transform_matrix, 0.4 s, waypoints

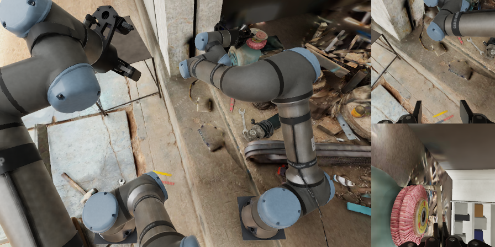R 826 -336 301, 44 -86 -25, 12 -23 97, 6. L 322 163 579, 41 -29 -87, -57 -82 1, 51. Camera -127 15 1051, 51 -1 -86, -2 -100 0
right matrix: 0.890 0.115 0.441 0.826 0.456 -0.227 -0.861 -0.336 0.001 0.967 -0.254 0.301; gripper: 0.006
left matrix: 0.713 -0.572 0.405 0.322 -0.494 -0.820 -0.289 0.163 0.497 0.006 -0.868 0.579; gripper: 0.051

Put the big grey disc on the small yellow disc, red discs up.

right matrix: 0.891 0.171 0.421 0.829 0.455 -0.323 -0.830 -0.340 -0.006 0.931 -0.365 0.291; gripper: 0.020
left matrix: 0.709 -0.576 0.407 0.321 -0.498 -0.818 -0.288 0.162 0.498 0.002 -0.867 0.579; gripper: 0.050
